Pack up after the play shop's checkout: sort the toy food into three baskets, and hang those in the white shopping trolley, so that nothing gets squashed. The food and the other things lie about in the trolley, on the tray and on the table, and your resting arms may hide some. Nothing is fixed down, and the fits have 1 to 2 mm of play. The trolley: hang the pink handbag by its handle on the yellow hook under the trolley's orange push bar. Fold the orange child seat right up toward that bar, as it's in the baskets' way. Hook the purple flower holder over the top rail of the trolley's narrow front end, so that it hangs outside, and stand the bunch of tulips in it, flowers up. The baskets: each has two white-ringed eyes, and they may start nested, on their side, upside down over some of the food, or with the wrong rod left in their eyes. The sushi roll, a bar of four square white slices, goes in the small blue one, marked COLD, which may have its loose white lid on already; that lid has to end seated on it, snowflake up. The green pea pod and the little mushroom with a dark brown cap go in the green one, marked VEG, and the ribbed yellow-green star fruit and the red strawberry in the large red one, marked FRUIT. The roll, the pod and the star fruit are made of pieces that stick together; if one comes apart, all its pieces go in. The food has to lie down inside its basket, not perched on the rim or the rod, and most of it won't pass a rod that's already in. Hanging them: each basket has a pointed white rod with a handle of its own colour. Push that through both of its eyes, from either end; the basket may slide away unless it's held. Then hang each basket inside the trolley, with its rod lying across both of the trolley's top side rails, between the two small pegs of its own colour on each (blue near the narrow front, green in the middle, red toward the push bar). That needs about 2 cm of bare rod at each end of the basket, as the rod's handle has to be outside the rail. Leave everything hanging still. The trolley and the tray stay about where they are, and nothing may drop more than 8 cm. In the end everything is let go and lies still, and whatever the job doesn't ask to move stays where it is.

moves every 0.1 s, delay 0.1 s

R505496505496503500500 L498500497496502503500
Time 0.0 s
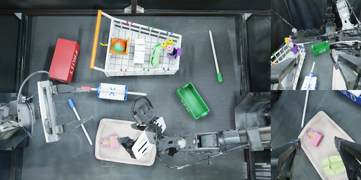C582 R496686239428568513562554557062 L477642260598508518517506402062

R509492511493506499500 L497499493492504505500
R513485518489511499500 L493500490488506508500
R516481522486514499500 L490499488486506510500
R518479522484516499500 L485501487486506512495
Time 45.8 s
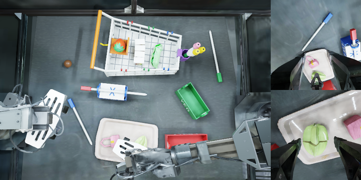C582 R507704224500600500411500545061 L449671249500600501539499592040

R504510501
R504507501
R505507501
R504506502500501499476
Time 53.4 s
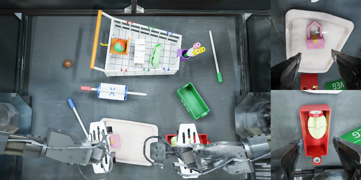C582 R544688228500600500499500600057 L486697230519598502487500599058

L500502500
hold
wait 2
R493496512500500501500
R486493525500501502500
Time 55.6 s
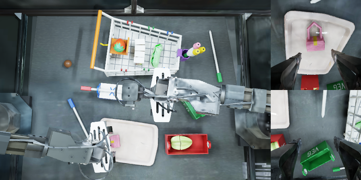C582 R521678269490599501504499600060 L486698230518598502489500599058

R485491530500502503500
R482489531500501504500
R480488537499502504500
R486490531499503503500
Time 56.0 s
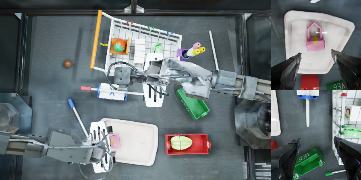C582 R515676279486599501505499600060 L486698230518598502489500599058

R485490530500503503500
R482489532500502504500
R480488537500502505500
R486490531500503504500
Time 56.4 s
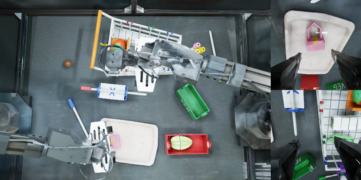C582 R509673289484599501507500600060 L486698230518598502489500599058

R486490531499503504500
R483490533499502504500
R481490536500502504500
R486490531500502503500
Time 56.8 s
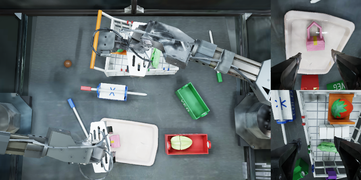C582 R503672299481598501509500600060 L486698230518598502489500599058

R487491526500502504500
R488492522500501504500
R489493520500501504500
R492493518500501504500
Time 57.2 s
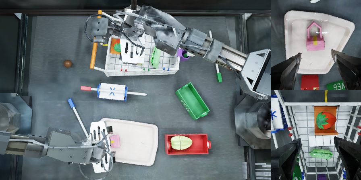C582 R498672307478598502510501600061 L486698230518598502489500599058

R493492516501501503500
R495492514501501503500
R496494510501501503500
R497496509501501503500
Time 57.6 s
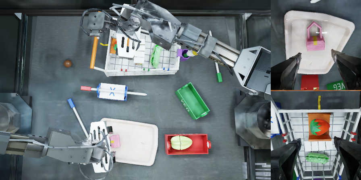C582 R495672311477597502510500599061 L486698230518598502489500599058

R496498508501501503500
R496499508
R498497507
R499494506
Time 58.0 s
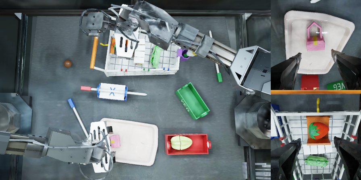C582 R494674312476597502510500599061 L486698230518598502489500599058

R500492505
R501491505
R501491505
R500492504
R500492503
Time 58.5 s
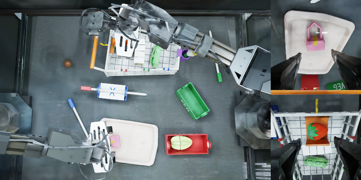C582 R494674312476597503511500599061 L486698230518598502489500599058

R500493501
R500494501
R500495500
R500496500
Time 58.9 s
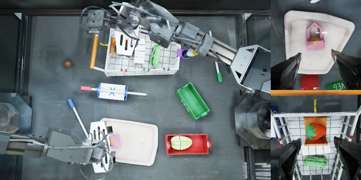C582 R494674313475597503511500599061 L486698230518598502489500599058

R500497500
hold
hold
hold
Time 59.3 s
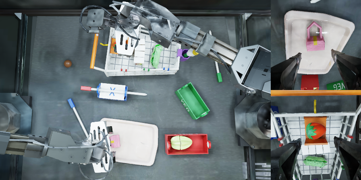C582 R494673313474597503511500599061 L486698230518598502489500599058

hold
R498513499500502499500
R495524497500503499500
R494531496499503498500
R495535496499502497500
R496534494498500497500
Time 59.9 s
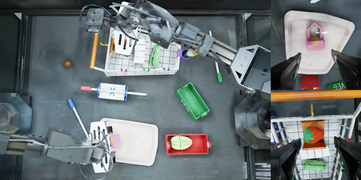C582 R492675315472596505514498599061 L486698230518598502489500599058

R497531493498500497500
R499526493498500496500
R500523493498500496500
R500521492498499496500
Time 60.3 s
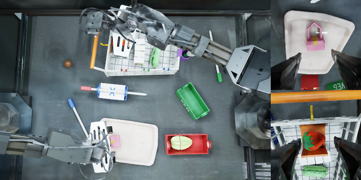C582 R491680315472596506514498599061 L486698230518598502489500599058

R500519493498500497500
R500516494498500497500
R500512496498500498500
R500512496
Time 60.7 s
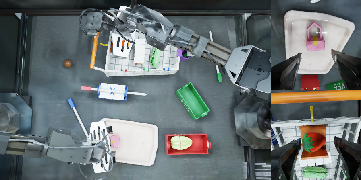C582 R490681315472596506514498599061 L486698230518598502489500599058

R501512496498500498500
R501512497498500497481
R501512497499500498481
R500512496499500498489
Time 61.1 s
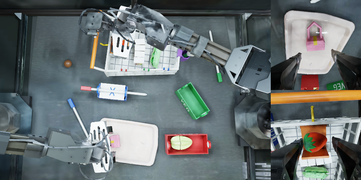C582 R490681315472596505514499599048 L486698230518598502489500599058

R501513497
R502512497498500497500
R502509497
R500495496500500499500
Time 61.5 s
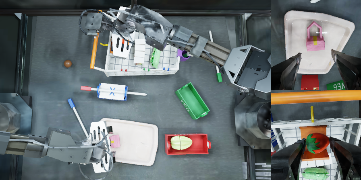C582 R490682315472596505514499599043 L486698230518598502489500599058

R499481495
R499473495
R498469498
R499474502
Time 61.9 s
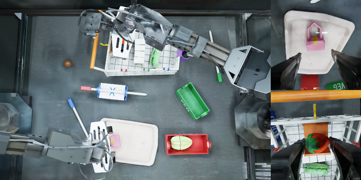C582 R491679313475597504514500599043 L486698230518598502489500599058

R498477503500500501500
R498482503
R498488503
R499492503
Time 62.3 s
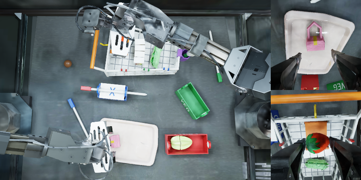C582 R491674313476597503514500599043 L486698230518598502489500599058

R498493502
R498493502
R499494502
R500496502
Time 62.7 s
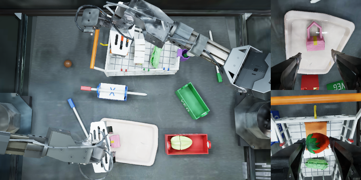C582 R490673313475597503514500599043 L486698230518598502489500599058

R501497502
R501497502
R500497501
R500497501
R500497500
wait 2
R500498500
R500498500
R500498500
R500498500
hold
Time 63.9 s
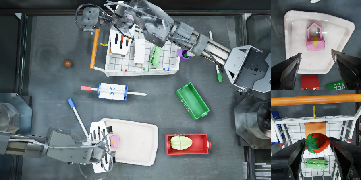C582 R490673313475597503514500599043 L486698230518598502489500599058

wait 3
R509495489
R518491477501499499500
R515493479
R516501473500497497500
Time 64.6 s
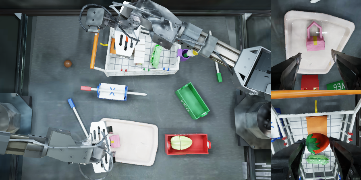C582 R494669311474596504515499599043 L486698230518598502489500599058

R521507468500497496500
R525508463500497496500
R518507471500497496500
R519510471499497496500
